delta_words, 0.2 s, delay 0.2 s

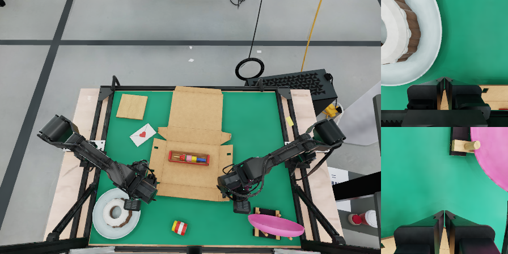R 187 967 102, -5 93 -37, -8 -37 -93, 0. L -222 967 143, 0 100 0, 9 0 100, 0. Camera 1012, -1 91 40, 100 1 0

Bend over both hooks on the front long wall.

R left 2 down 7 near 4 tipaway 0 L right 1 down 7 near 3 tipaway 0
